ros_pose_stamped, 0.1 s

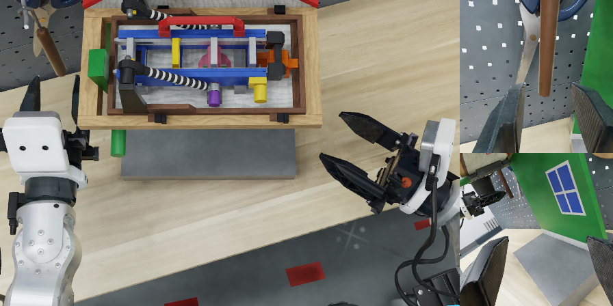R 277 -106 129, 69 72 12, 69 -59 -42, 66. L 392 178 182, 98 -19 -10, -20 -98 -5, 37. Camera 116 59 791, 26 -6 -96, -24 -97 0
right_pose: {position: {x: 0.2769, y: -0.1059, z: 0.1288}, orientation: {x: -0.652, y: -0.123, z: -0.609, w: 0.434}}
right_gripper: {position: 0.0659}
left_pose: {position: {x: 0.3922, y: 0.1785, z: 0.1824}, orientation: {x: 0.737, y: -0.091, z: 0.668, w: 0.046}}
left_gripper: {position: 0.0366}

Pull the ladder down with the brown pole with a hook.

right_pose: {position: {x: 0.2770, y: -0.1060, z: 0.1288}, orientation: {x: -0.652, y: -0.123, z: -0.609, w: 0.434}}
right_gripper: {position: 0.0668}
left_pose: {position: {x: 0.3962, y: 0.1767, z: 0.1825}, orientation: {x: 0.737, y: -0.092, z: 0.668, w: 0.045}}
left_gripper: {position: 0.0358}
